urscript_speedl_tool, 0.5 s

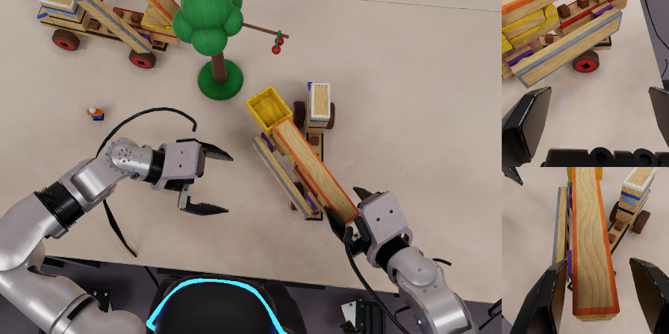R 141 744 152, -46 50 73, 85 1 53, 48. L -42 770 187, 86 50 -9, -11 0 -99, 80. Camera 917, 0 96 27, 100 0 0

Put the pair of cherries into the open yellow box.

speedl(in_tool([0.014, -0.002, -0.015, 0.01, 0.00, 0.00]), a=5) # right
rq_move(110) # right
speedl(in_tool([0.000, 0.000, 0.000, 0.00, 0.00, 0.00]), a=5) # left
rq_move(18) # left
